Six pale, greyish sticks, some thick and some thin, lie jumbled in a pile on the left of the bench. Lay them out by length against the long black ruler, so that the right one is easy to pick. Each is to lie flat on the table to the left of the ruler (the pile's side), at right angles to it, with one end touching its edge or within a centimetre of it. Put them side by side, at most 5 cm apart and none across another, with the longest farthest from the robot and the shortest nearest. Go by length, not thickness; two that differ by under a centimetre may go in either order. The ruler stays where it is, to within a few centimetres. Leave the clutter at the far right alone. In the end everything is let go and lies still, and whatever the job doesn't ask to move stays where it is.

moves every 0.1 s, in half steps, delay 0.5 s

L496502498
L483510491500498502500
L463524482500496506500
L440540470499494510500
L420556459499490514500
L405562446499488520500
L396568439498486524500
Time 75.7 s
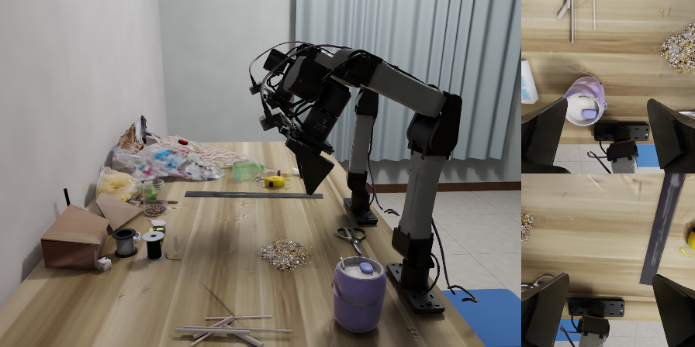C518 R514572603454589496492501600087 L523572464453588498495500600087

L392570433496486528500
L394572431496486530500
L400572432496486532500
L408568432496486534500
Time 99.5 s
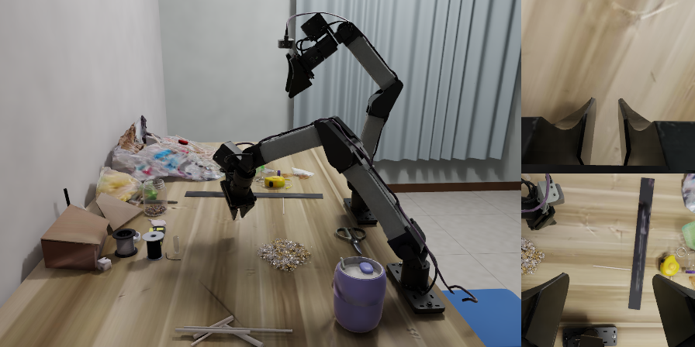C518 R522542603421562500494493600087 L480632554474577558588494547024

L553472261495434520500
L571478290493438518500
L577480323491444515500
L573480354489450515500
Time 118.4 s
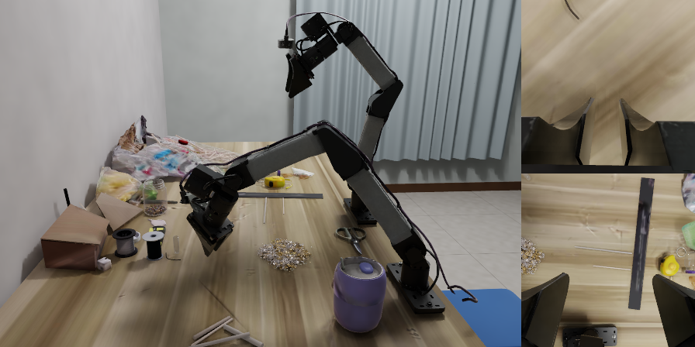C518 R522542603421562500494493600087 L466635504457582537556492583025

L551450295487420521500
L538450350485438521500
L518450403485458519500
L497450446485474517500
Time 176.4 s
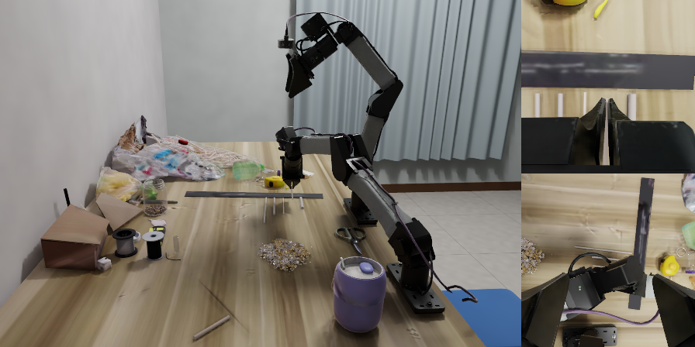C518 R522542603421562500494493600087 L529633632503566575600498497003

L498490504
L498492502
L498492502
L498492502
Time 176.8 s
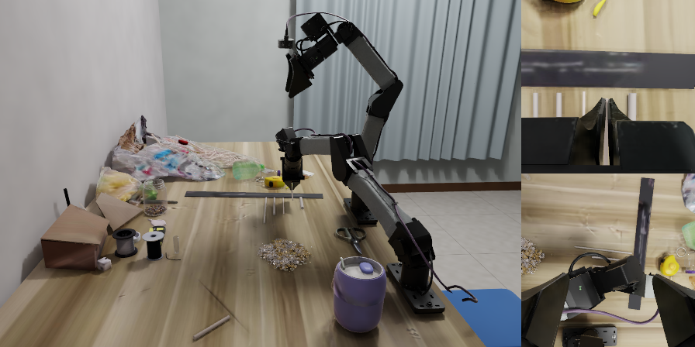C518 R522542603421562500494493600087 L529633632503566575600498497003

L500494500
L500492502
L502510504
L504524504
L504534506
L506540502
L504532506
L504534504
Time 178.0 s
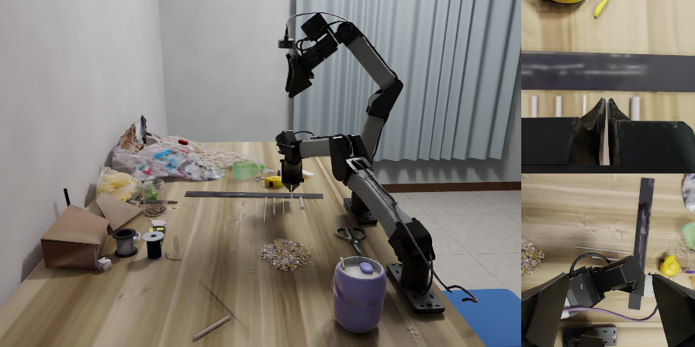C518 R522542603421562500494493600087 L529636633503565576600499497003

L508542499
L508540497494500498497
L508538497494500498497
L508534499494500498497
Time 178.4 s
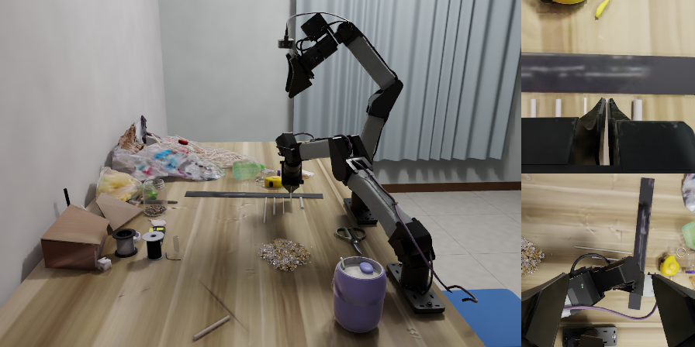C518 R522542603421562500494493600087 L529637633502564577600500497003

L508536497494500498497
L508536497492498497497
L508534497494498498497
L508532497494500498497
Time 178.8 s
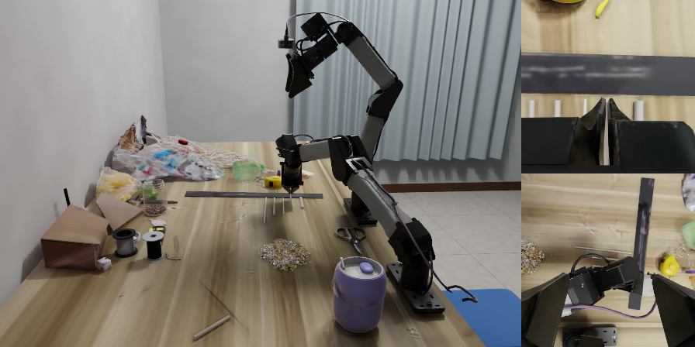C518 R522542603421562500494493600087 L529638633502563577600500497003

L506520498
L500508500
hold
L498496500
L498496500
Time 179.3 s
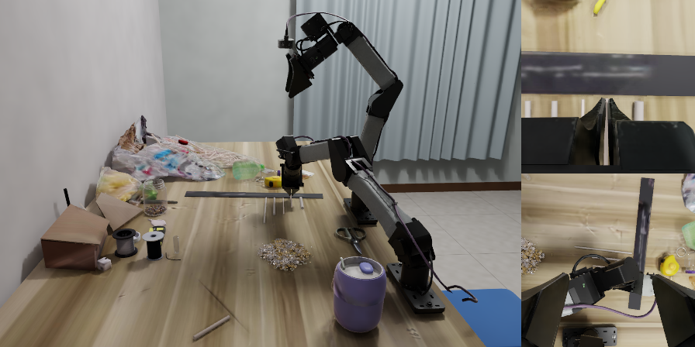C518 R522542603421562500494493600087 L529641633502564576600500497003

L498496500
L498496500
L498496500
L498496500
L498496500
L498496500
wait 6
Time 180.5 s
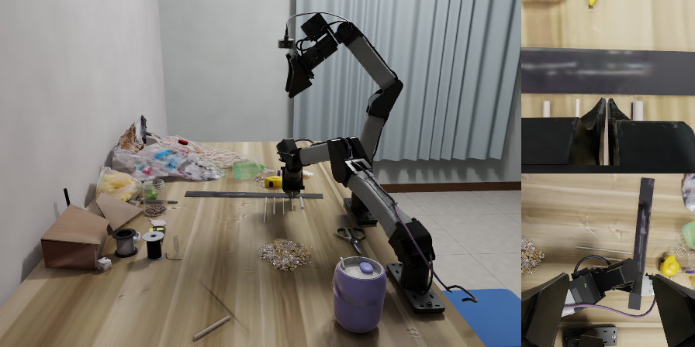C518 R522542603421562500494493600087 L530643633503565576600499497003

hold
hold
L502500498498500500523
L502500498498500498523
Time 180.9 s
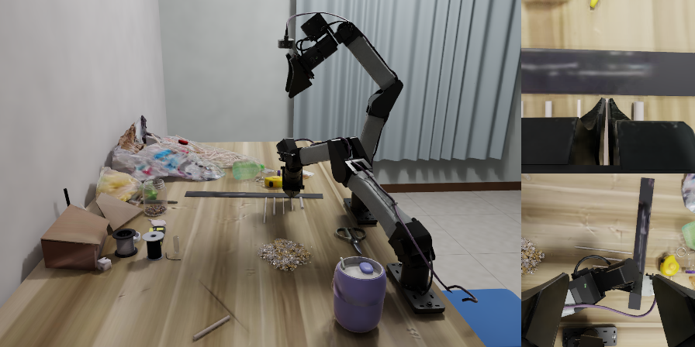C518 R522542603421562500494493600087 L529643633502565576600500497003

L502502498498500498519
L502504498
L502508496
L502508498
hold
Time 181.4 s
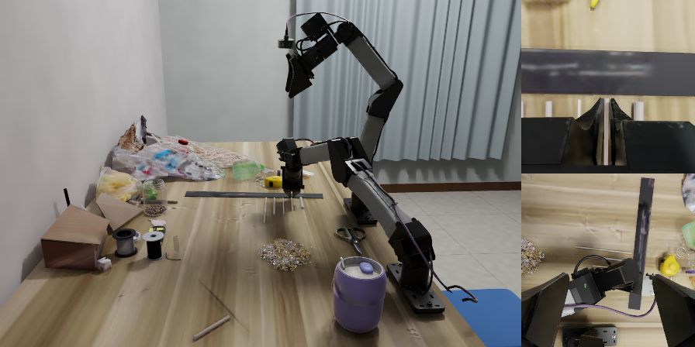C518 R522542603421562500494493600087 L529642633502565576600500497015

L500464496
L500426494
L501390492
L499368488
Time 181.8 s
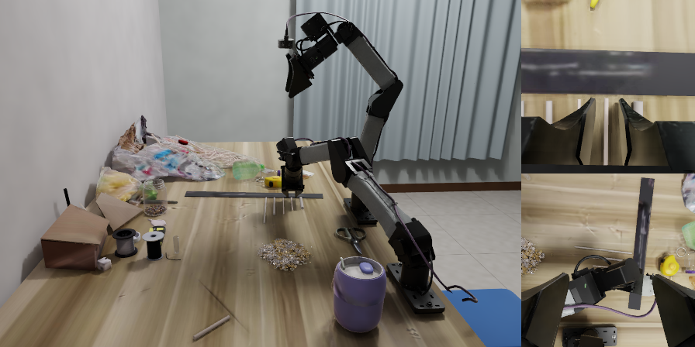C518 R522542603421562500494493600087 L530642633502566575600499497025

L503396486
L505434484
L507466484
L505468488
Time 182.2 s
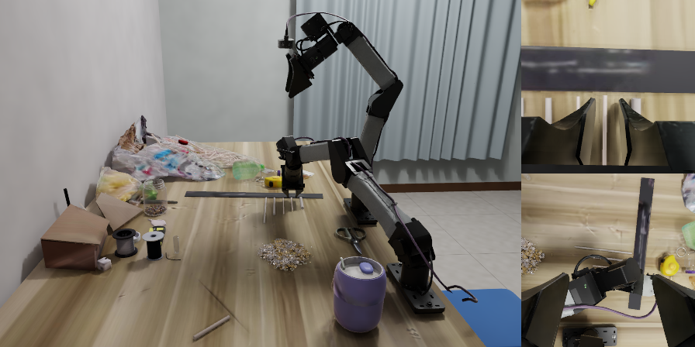C518 R522542603421562500494493600087 L530640633503567574600498497025

L502462494
L500460498506500502500
L500460500508500504500
L500462500508500503500
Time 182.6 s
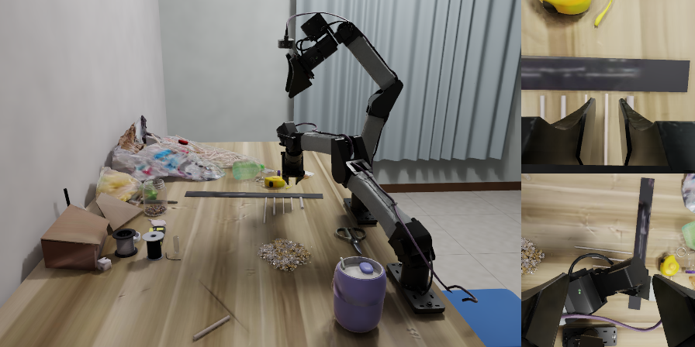C518 R522542603421562500494493600087 L530629633503566575600499497025

L498462504508500504500
L495470510508500504500
L496486508506500502500
L496494508
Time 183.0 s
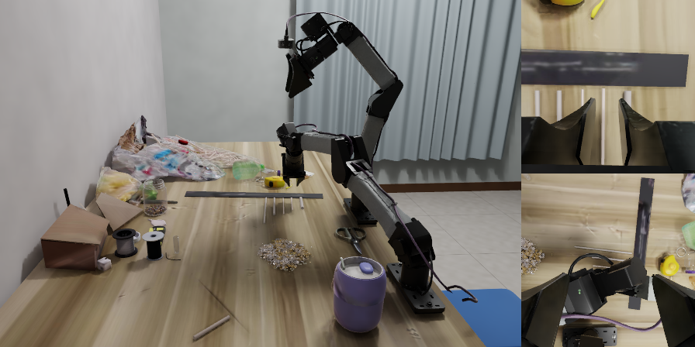C518 R522542603421562500494493600087 L531630631504568573600497498025

L496494508
L498496506
L498498504
hold
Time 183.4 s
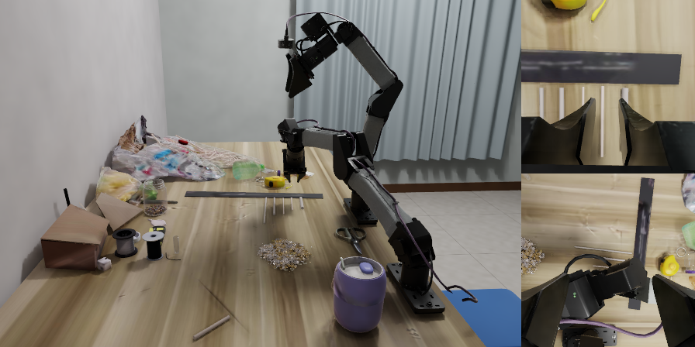C518 R522542603421562500494493600087 L531626631503567574600498497025

hold
hold
L486500493500496500500
L450502471498484498500
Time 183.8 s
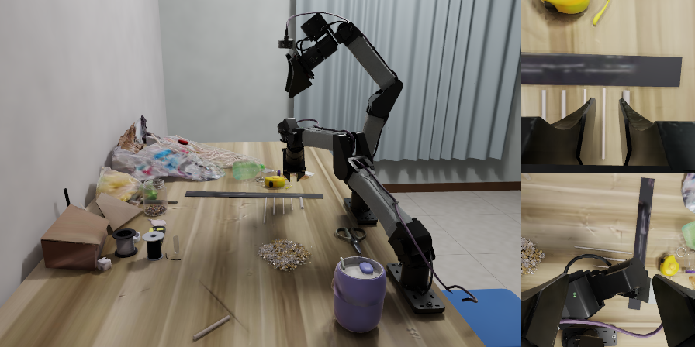C518 R522542603421562500494493600087 L531625631503566575600499497025

L394506435494464496500
L331510383488440493500
L276510328484416493500
L328508361488432497500
L323508326488422497500
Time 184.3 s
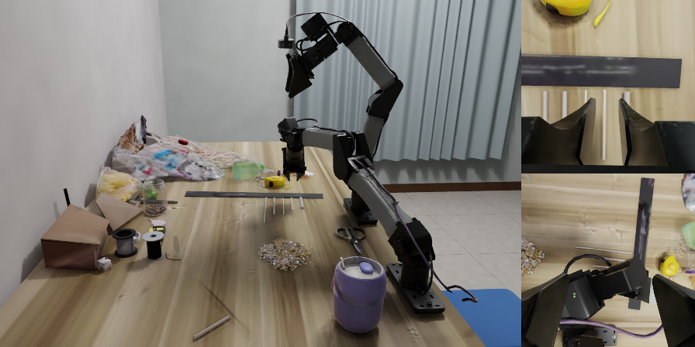C518 R522542603421562500494493600087 L530625632502566576600499498025

L319510282486408495500
L374512332488428495500
L350510270488410495500
L348512210488390495500
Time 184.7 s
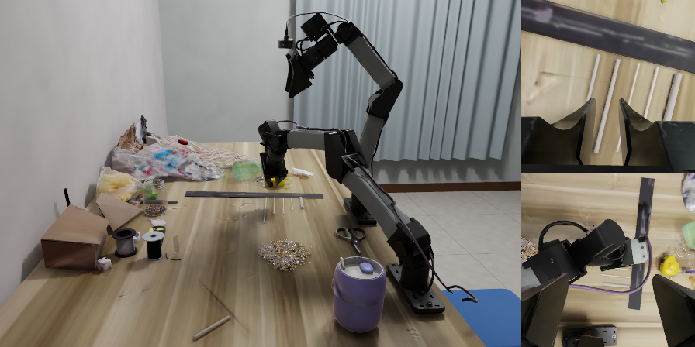C518 R522542603421562500494493600087 L505625615485568571597495525025

L400516271490414495500
L405512219490400497500
L426512181490388499500
L465514261490414497500
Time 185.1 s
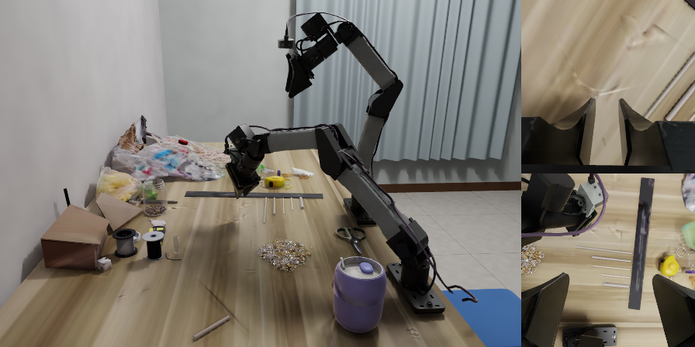C518 R522542603421562500494493600087 L479625586461572557579494561025

L479510222490402499500
L507512198490392503500
L526516277490418499500
L544512254490410501500
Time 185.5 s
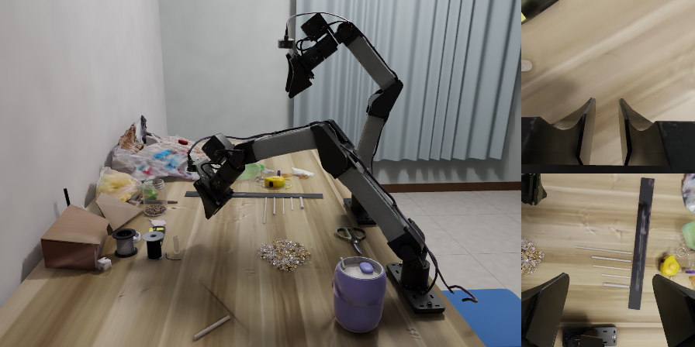C518 R522542603421562500494493600087 L461626545442575531541493591025

L562510253488408503500
L596518254488406501500
L603516268486410501500
L594512320486426501500
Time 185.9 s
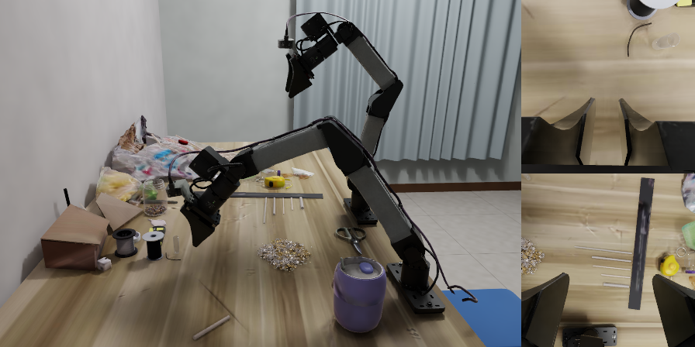C518 R522542603421562500494493600087 L457627501436577499492495600025

L569510390488448501500
L543510447490470499500
L527512478492484496500
L523514483492490494500
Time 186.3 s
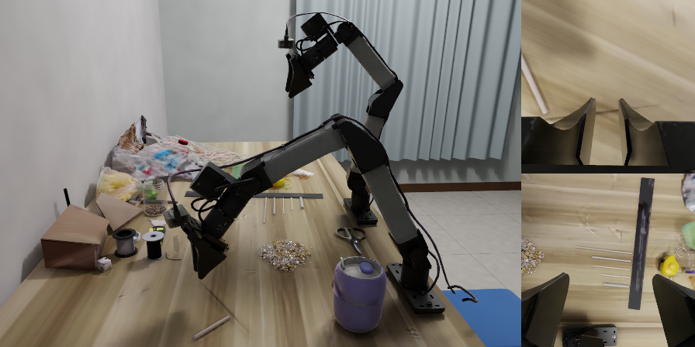C518 R522542603421562500494493600087 L466628464442576470450496586025

L525514488493492492500
L525514488493492492500
L525514488493492492500
L523514489493494492500
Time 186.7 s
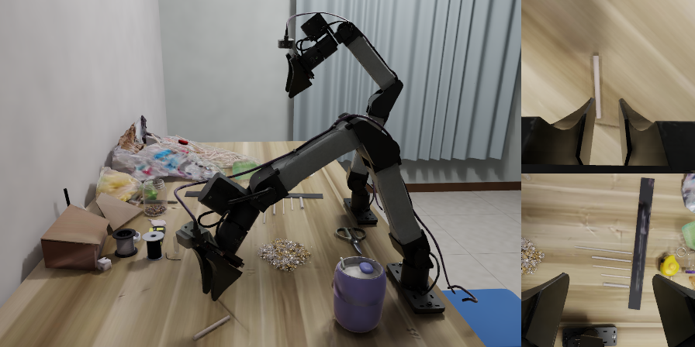C518 R522542603421562500494493600087 L473628447449573455430496572025

L516510493494496494500
L510504497
L506502498
hold
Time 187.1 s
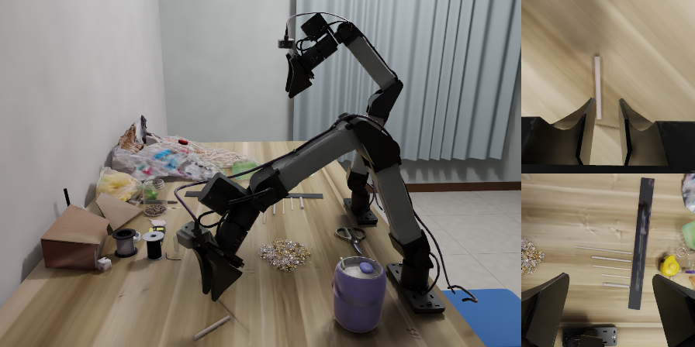C518 R522542603421562500494493600087 L474628446450573453429496571025

hold
hold
hold
L496524498
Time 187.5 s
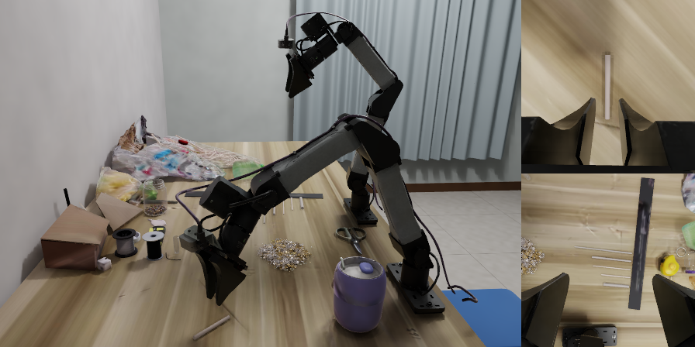C518 R522542603421562500494493600087 L476629445453573450427500569025

L494544496
L490556495
L486562495
L484564495
L486570495
L490568495
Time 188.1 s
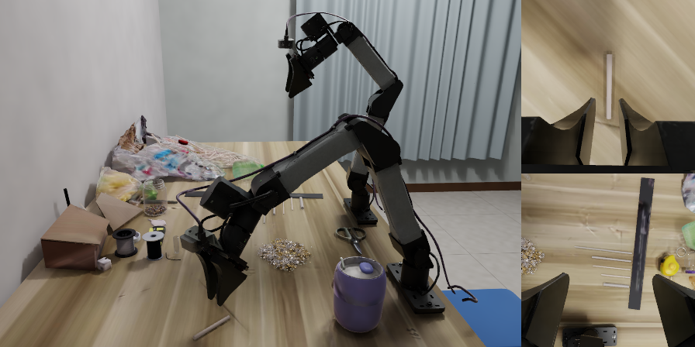C518 R522542603421562500494493600087 L476630445453573450427501568025

L492562496
L492558494
L493560492
L495564492500500494500
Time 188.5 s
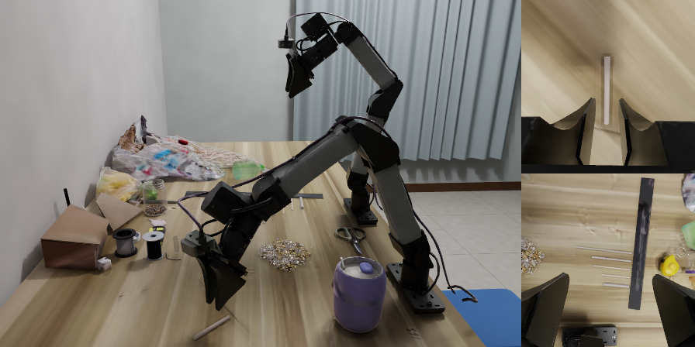C518 R522542603421562500494493600087 L475633444452571449427499568025

L497562492503500492500
L499556492503500492500
L501548492502500494500
L499544492
